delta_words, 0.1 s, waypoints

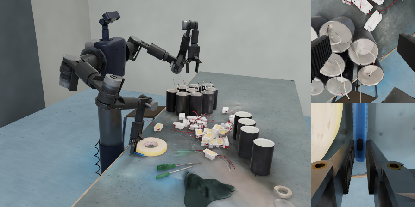R -132 858 1549, -18 98 9, -46 0 -89, 13. L 261 529 2102, -4 100 -1, -88 -4 -47, 74. Camera 885, 0 34 94, 100 0 0

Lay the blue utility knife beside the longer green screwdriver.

R right 20 up 37 near 2 tipright 1 close 8 L right 0
